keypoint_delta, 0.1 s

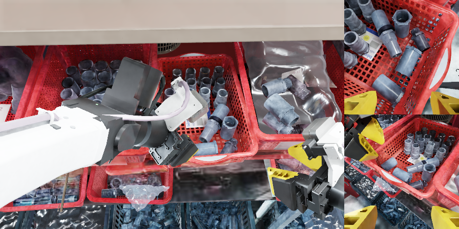R 187 429 205, -58 48 66, 76 2 66, 52. L 19 491 294, 56 75 34, 54 -2 -84, 51. Camera 616, 0 82 58, 100 0 0

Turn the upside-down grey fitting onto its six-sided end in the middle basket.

L542516537495501507498501498
